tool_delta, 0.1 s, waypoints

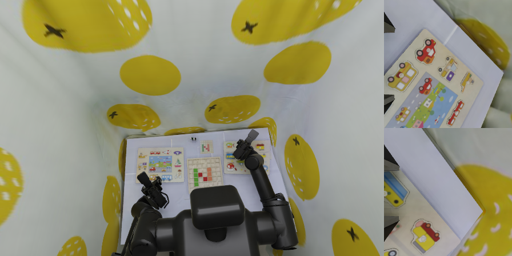R 328 1194 417, 36 82 44, 77 1 -64, 59. L -261 1158 172, -36 82 44, 78 0 63, 79. Camera 1249, -2 91 41, 100 2 0

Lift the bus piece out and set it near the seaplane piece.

R500498498501500498501 L500501500500501501501
